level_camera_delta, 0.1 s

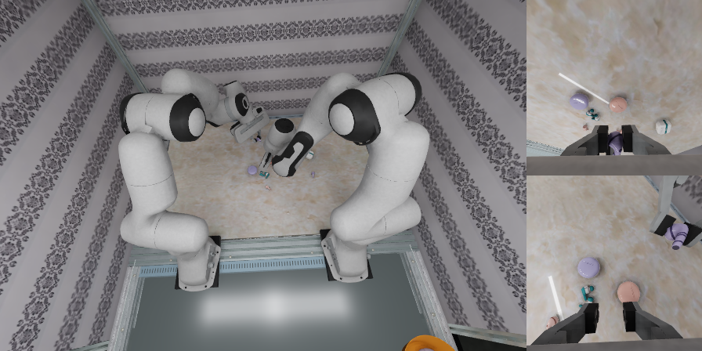R -18 870 599, -24 95 18, 37 -8 92, 25. L -69 846 689, 34 87 -36, 74 -1 68, 15. Camera 981, -4 87 49, 100 5 0

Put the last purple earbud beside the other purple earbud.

R511481513503517512501 L543503498491499494496
